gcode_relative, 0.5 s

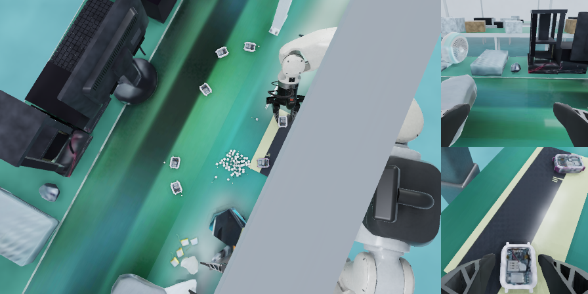R 223 -282 28, -12 63 -77, 98 18 -1, 45. L 459 299 255, 92 -28 -26, -29 -96 0, 82. Camera 427 61 1336, 2 -15 -99, -99 -13 0

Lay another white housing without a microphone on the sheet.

T1 G91 G1 X9.0 Y-20.7 Z33.2 A0.0 B0.1 C0.1 S56.0
